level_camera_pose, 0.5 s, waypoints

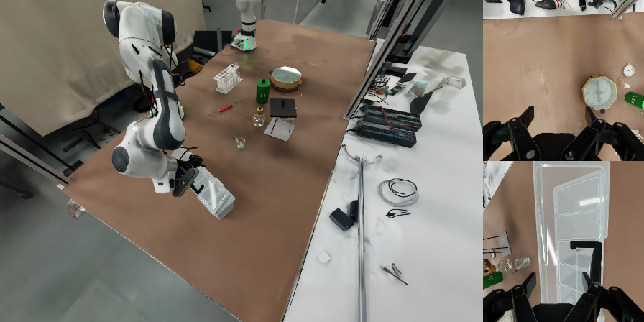R -197 703 427, 38 84 38, -61 54 -58, 80. L 504 413 1459, 0 100 -6, -55 -5 -84, 88. Camera 857, -1 82 57, 100 2 0
R451676357538584538439554442080 L626603615500600494445495416088

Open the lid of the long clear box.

R451675357516597517430523433080
